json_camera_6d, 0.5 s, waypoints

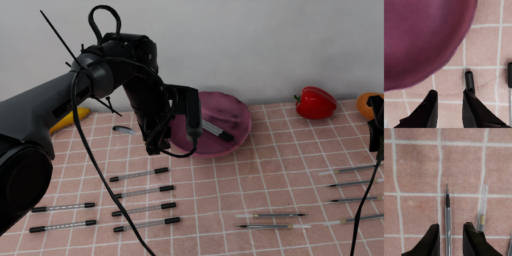R 366 43 626, 7 71 70, 12 69 -72, 17. L -56 23 643, 15 59 80, 3 80 -60, 19. Camera 557, -7 -70 -71
{"right": {"position": [0.366, 0.043, 0.626], "rotation": [0.990, -0.134, 0.041, 0.122, 0.686, -0.717], "gripper": 0.017}, "left": {"position": [-0.056, 0.023, 0.643], "rotation": [0.988, -0.115, -0.102, 0.032, 0.802, -0.596], "gripper": 0.019}}

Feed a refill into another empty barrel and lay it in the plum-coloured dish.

{"right": {"position": [0.366, 0.043, 0.626], "rotation": [0.990, -0.134, 0.041, 0.123, 0.686, -0.717], "gripper": 0.017}, "left": {"position": [-0.072, 0.044, 0.653], "rotation": [0.981, -0.191, 0.034, 0.168, 0.751, -0.639], "gripper": 0.020}}
